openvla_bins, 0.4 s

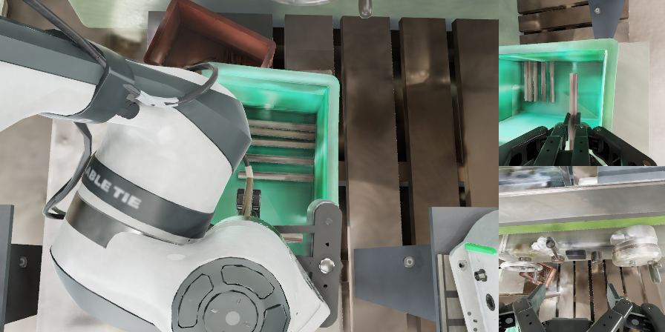R 468 -273 423, -6 -33 94, 99 6 9, 89. L -1 92 638, 3 2 100, -5 100 -1, 11. Camera 809, 5 -18 -98

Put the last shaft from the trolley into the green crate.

128 128 128 128 128 128 255 132 109 166 121 127 127 1
